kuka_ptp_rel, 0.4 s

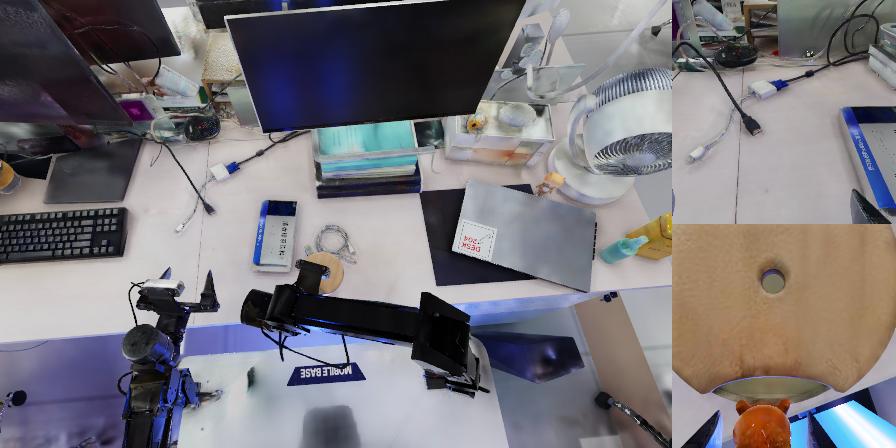R joints 72 113 85 -64 25 91, 177 17 70, 38 -15 -91, -33 -94 2, 39. L joints -1 3 1 -6 4 2, 240 278 133, 98 -11 -18, -11 -99 0, 87. Camera 3 -45 890, 40 -1 -91, -6 -100 -2

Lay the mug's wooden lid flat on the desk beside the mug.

R: PTP_REL {A1 1.67, A2 -1.17, A3 6.46, A4 -8.29, A5 0.08, A6 1.76}
R: GRIP(40.6)
L: PTP_REL {A1 -1.59, A2 9.39, A3 5.52, A4 -2.24, A5 4.30, A6 1.48}
